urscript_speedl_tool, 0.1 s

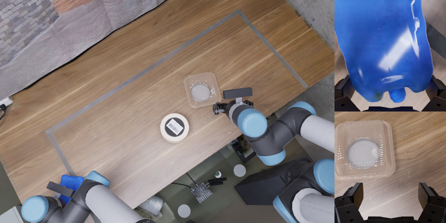R 228 1087 360, -6 87 50, 99 -1 14, 65. L -390 1224 -16, 0 100 0, 94 -1 -35, 83. Camera 1252, 0 96 29, 100 0 0

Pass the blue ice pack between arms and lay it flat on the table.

speedl(in_tool([0.000, 0.000, 0.000, 0.00, 0.00, 0.00]), a=5) # right
rq_move(60) # right
speedl(in_tool([-0.002, 0.015, -0.167, 0.01, -0.02, 0.04]), a=5) # left
rq_move(123) # left
